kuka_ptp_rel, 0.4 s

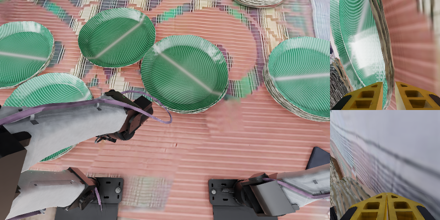R joints -67 141 105 -26 -47 36, 327 -683 23, 80 0 -60, -60 1 -80, 0. L joints -36 93 39 -60 -47 -32, 190 239 50, 21 76 -62, -17 -59 -79, 12. Camera 57 -7 557, 35 2 -94, 1 -100 -2

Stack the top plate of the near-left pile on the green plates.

R: PTP_REL {A1 1.11, A2 -3.80, A3 -7.11, A4 4.33, A5 0.50, A6 1.39}
L: PTP_REL {A1 0.01, A2 0.00, A3 0.00, A4 0.25, A5 0.00, A6 0.00}
